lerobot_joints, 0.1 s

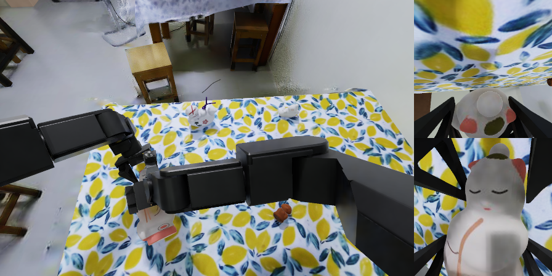R joints -41 -5 97 -92 -98 -64 24, 337 188 77, 4 41 -91, 37 -85 -37, 89. L joints 44 -41 -80 82 117 55 -73, 395 208 71, -59 -39 -70, 45 -88 11, 64. Torso joints 29. Base. Camera 217 26 622, 50 0 -86, 1 -100 0
{"right_j1.pos": -40.8, "right_j2.pos": -4.9, "right_j3.pos": 96.6, "right_j4.pos": -91.6, "right_j5.pos": -98.2, "right_j6.pos": -64.4, "right_j7.pos": 24.1, "right_grip.pos": 89, "left_j1.pos": 44.2, "left_j2.pos": -40.7, "left_j3.pos": -80.4, "left_j4.pos": 81.9, "left_j5.pos": 116.5, "left_j6.pos": 54.7, "left_j7.pos": -72.9, "left_grip.pos": 64, "t1.pos": 28.7, "forward.pos": 0.0, "left.pos": 0.0, "turn_left.pos": 0.0}

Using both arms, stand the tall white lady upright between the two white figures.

{"right_j1.pos": -41.1, "right_j2.pos": -2.6, "right_j3.pos": 96.5, "right_j4.pos": -94.4, "right_j5.pos": -96.9, "right_j6.pos": -65.5, "right_j7.pos": 21.7, "right_grip.pos": 48, "left_j1.pos": 45.7, "left_j2.pos": -39.5, "left_j3.pos": -80.0, "left_j4.pos": 83.8, "left_j5.pos": 116.3, "left_j6.pos": 56.8, "left_j7.pos": -70.5, "left_grip.pos": 23, "t1.pos": 28.7, "forward.pos": 0.0, "left.pos": 0.0, "turn_left.pos": 0.1}
